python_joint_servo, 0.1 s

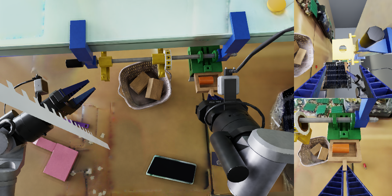R joints -64 -71 37 -141 -57 93 -14, 410 -183 313, 68 4 -73, 6 -100 0, 7. L joints -6 39 7 -98 123 51 81, 449 179 284, 64 -77 0, 0 0 100, 76. Camera 253 2 924, 24 0 -97, 0 -100 0
right.servo_j([-1.118, -1.240, 0.642, -2.464, -0.988, 1.630, -0.248])
right.gripper.move(0.007)
left.servo_j([-0.107, 0.675, 0.119, -1.719, 2.144, 0.884, 1.412])
left.gripper.move(0.076)

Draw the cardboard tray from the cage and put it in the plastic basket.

right.servo_j([-1.137, -1.250, 0.635, -2.475, -1.034, 1.647, -0.237])
right.gripper.move(0.000)
